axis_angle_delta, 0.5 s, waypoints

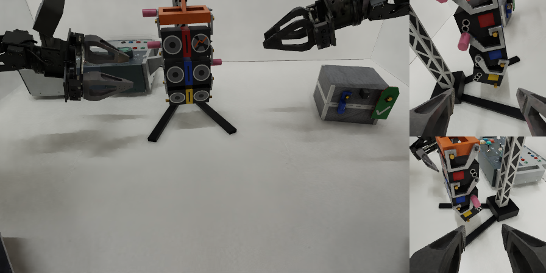R 365 -116 178, 21 91 -37, 98 -21 2, 40. L 336 160 132, 33 -90 -28, -91 -23 -33, 67. Camera -108 0 315, 79 2 -61, 1 -100 -2

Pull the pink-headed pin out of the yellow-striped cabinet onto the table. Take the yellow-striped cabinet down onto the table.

right position: 2.0 5.4 -3.2; rotation: -0.17 0.13 0.98 22.6; gripper: 3.0
left position: 0.6 -2.0 -4.0; rotation: 0.48 -0.03 -0.88 6.2
